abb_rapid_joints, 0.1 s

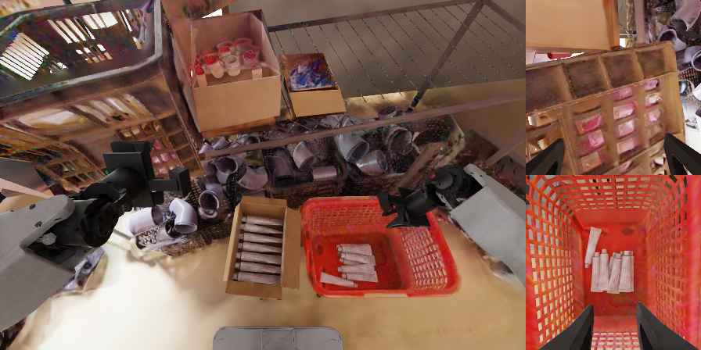R joints -2 -51 20 104 18 -20 79, 437 -294 733, -5 34 -94, 100 1 -5, 33. L joints -20 73 -2 -141 -21 47 29, 457 281 987, 82 -7 -56, -57 -4 -82, 78. Torso joints -346. Base. Head 0 58. Camera 163 60 1421, 52 0 -85, 0 -100 0
T_ROB_R: MoveAbsJ [-1.9,-51.5,20.4,103.5,18.5,-20.2,79.0], vmax, fine, tool0;
T_ROB_R: g_MoveTo 33.3;
T_ROB_L: MoveAbsJ [-19.8,72.9,-1.7,-141.4,-20.8,46.7,28.7], vmax, fine, tool0;
T_ROB_L: g_MoveTo 77.8;
Set_torso [-345.7];
Set_base [0.0,0.0,0.0];
Set_head [0.0,58.4];

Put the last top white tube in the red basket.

Stop;
